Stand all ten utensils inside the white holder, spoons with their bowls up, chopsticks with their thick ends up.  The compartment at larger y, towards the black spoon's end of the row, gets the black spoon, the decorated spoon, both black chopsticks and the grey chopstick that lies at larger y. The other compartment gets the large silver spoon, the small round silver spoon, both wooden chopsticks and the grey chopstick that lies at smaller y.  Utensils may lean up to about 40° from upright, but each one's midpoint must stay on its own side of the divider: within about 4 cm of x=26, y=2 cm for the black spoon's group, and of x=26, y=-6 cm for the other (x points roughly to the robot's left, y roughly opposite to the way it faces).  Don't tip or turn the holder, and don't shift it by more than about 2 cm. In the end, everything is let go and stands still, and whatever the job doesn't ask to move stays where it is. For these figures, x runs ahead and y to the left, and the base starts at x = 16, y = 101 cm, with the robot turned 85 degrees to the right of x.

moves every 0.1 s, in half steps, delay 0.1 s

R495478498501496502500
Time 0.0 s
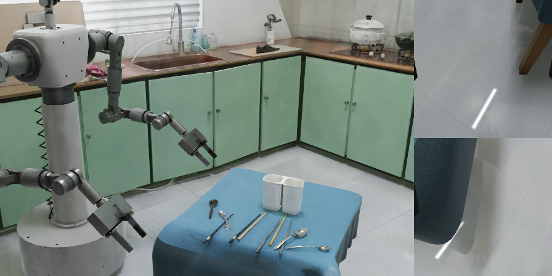C519 R441728618568569475467499406094e312684660 L507733820571566475464504407094e379686874 E500537

R486458497502492506500 L495504493
R479424491505486509500 L493504494
R474402489507480512500 L497502497
R473390485504480511500 L497502497
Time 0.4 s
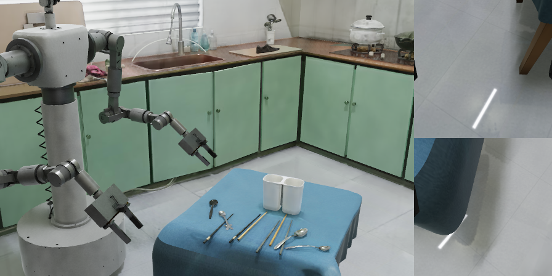C519 R439717618567573483475500403094e314682653 L507733820571566475464504407094e379686874 E500537

R473392487504480511500 L496502495
R473392487506480510500 L496502495
R473390487506480510500 L496502495
R473390487504480511500 L497502497
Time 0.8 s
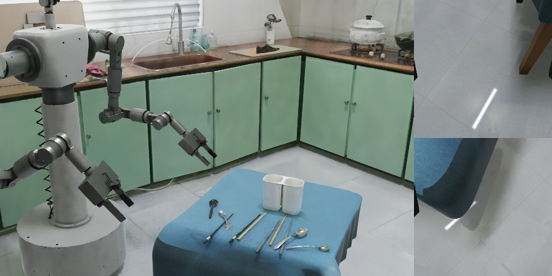C519 R433694616562578496491503400094e322674637 L507733820571566475464504407094e379686874 E500537

R475390486504480511500 L497502497
R473390487506480510500
R473390487507480512500 L497502497
R474390489505480513500 L497502497
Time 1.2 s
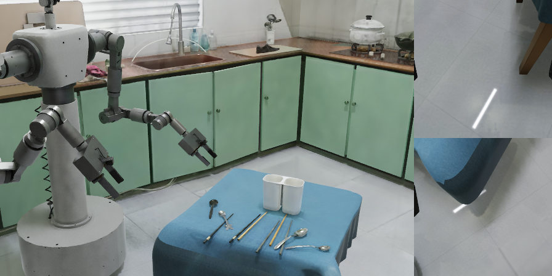C519 R428670614555583509506506400094e335661622 L507733820571566475464504407094e379686874 E500537

R474388489504480511500
R474388489506480510500
R474388489506480510500
R474388489504480511500
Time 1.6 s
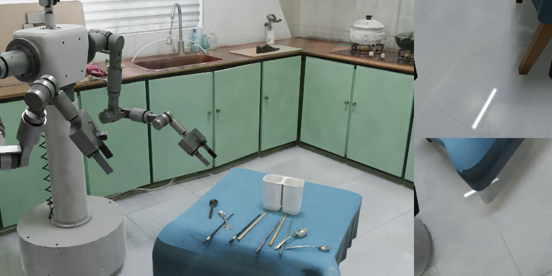C519 R423647611545587520521511403094e348642612 L507733819571566475464504407094e379686874 E500537

R474390489504480511500
R474388489506480510500
R483438496503490503500
R494482513506498504500
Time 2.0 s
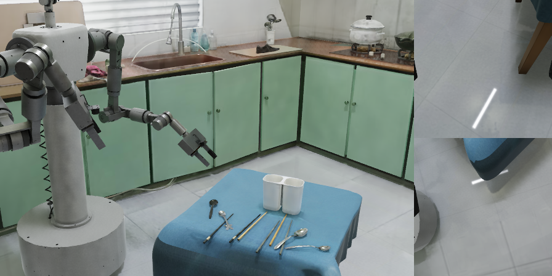C519 R418625608537589527534514407094e360623609 L507734819571566475464504407094e379685873 E500537

R497502503
hold
hold
R496502501
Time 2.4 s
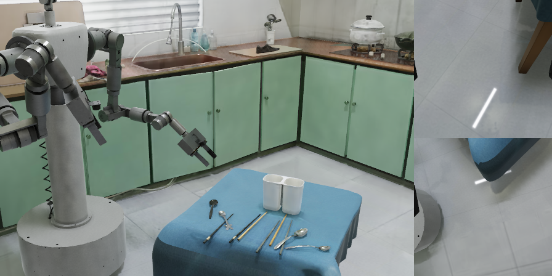C519 R418624609537589528534515407094e364621612 L507734819571566475464504407094e379684873 E500537

R496502501
hold
hold
hold
hold
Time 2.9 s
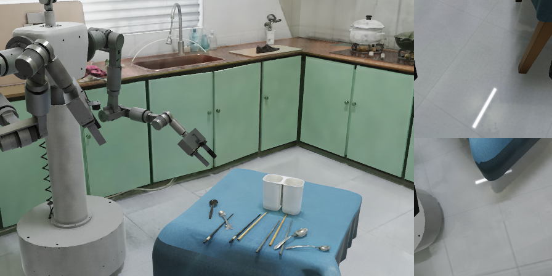C519 R418624609536589529534516407094e365621612 L507734819571566475464504407094e379684873 E500537

B505498505
B509496510
B513493515
B516492517
B517491518
B517491518
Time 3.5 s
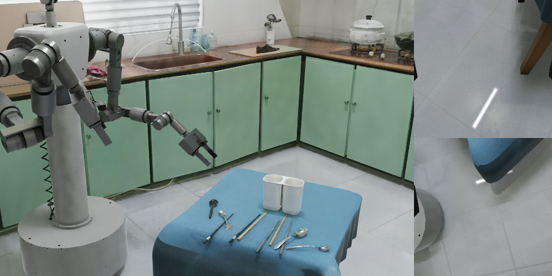C519 R423624608536589529536516408094e370621610 L508734820571566476466504406094e379684872 E500537

B517491518
B516491519
B516491519
B516491518
